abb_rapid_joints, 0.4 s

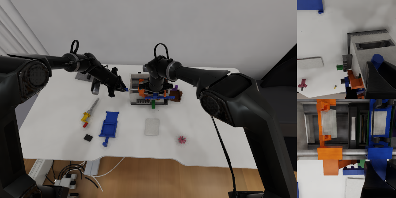R joints 37 140 -109 -8 53 35, 425 -21 112, 17 1 -99, 5 -100 0, 20. L joints -9 130 -84 -40 40 -72, 445 136 118, 14 -46 -87, 99 3 14, 13. Camera 22 -2 684, 54 2 -84, 3 -100 0
T_ROB_R: MoveAbsJ [36.6,140.0,-108.9,-8.4,53.2,35.1], vmax, fine, tool0;
T_ROB_R: g_MoveTo 20.0;
T_ROB_L: MoveAbsJ [-8.8,129.7,-84.5,-40.0,39.9,-72.3], vmax, fine, tool0;
T_ROB_L: g_MoveTo 13.4;

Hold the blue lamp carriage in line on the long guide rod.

T_ROB_R: MoveAbsJ [35.9,139.5,-107.8,-8.4,52.7,35.1], vmax, fine, tool0;
T_ROB_R: g_MoveTo 0.0;
T_ROB_L: g_MoveTo 0.0;
